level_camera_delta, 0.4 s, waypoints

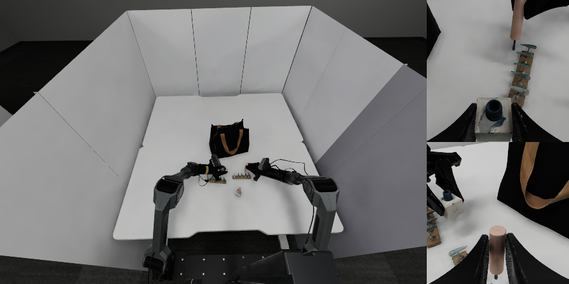R 192 856 510, -81 30 50, 52 0 85, 13. L 52 891 506, 81 53 26, 30 0 -95, 27. Camera 963, -1 78 63, 100 2 0

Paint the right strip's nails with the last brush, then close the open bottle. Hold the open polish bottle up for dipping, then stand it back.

R482437501500499499487 L500500500500500500473
